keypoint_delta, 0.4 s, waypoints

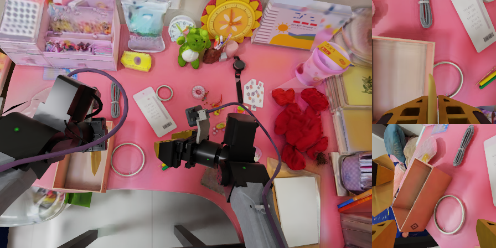R 39 610 132, -82 46 34, 57 70 43, 71. L -123 600 142, 20 94 27, 98 -21 2, 4. Camera 755, 13 95 27, 99 -14 0

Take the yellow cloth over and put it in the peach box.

R488513518511545510546515527 L474558488496503496504500500
